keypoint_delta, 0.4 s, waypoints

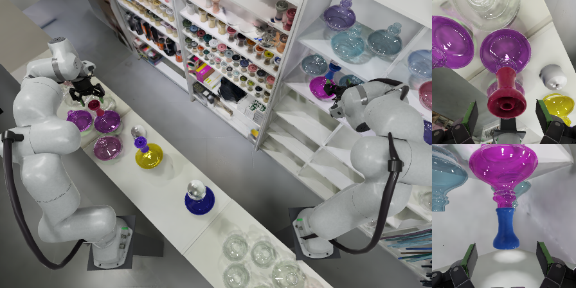R 566 1017 790, 1 38 93, -100 0 1, 88. L -631 1095 726, 4 97 -23, 98 0 20, 87. Camera 1308, -1 91 41, 100 1 0

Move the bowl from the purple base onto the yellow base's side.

R500500500 L501514496488500501513501506
